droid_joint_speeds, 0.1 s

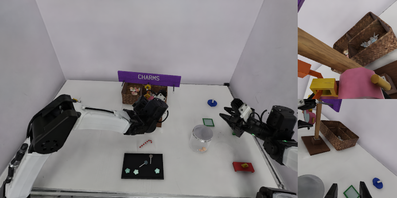R joints -6 56 21 18 -43 -33, 306 -316 205, 77 61 -21, 64 -68 36, 27. L joints -59 128 92 4 -60 16, 409 1 158, 96 8 -26, -13 -72 -69, 67. Camera -163 -11 691, 75 0 -67, 2 -100 2

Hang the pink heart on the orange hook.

[0.00, 0.00, 0.00, 0.00, 0.00, 0.00, 0.71, 0.00, -0.02, 0.02, 0.04, -0.01, -0.04, 0.30]
